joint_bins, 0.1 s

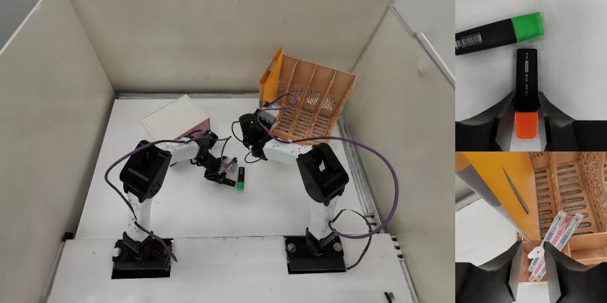R joints 33 110 68 13 56 35, 476 -148 151, 87 -42 -27, -47 -86 -19, 25. L joints -33 117 73 -35 42 72, 279 20 23, -24 -65 -72, -94 34 2, 27. Camera -171 22 969, 52 -2 -85, -2 -100 1

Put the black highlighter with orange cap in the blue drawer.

129 124 129 121 129 129 71 135 114 119 129 123 116 0
